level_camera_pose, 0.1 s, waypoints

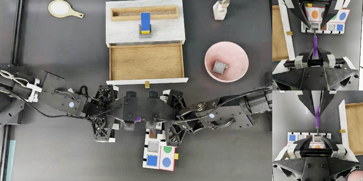R 30 761 94, -54 84 5, 10 1 100, 43. L -69 761 101, 41 91 -2, -5 0 -100, 14. Camera 804, -3 97 24, 100 4 0
R508690273446584505510501600043 L483690275541591498495500400014

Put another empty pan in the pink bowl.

R508692273448585505510500600044 L483690275541591498494500400000
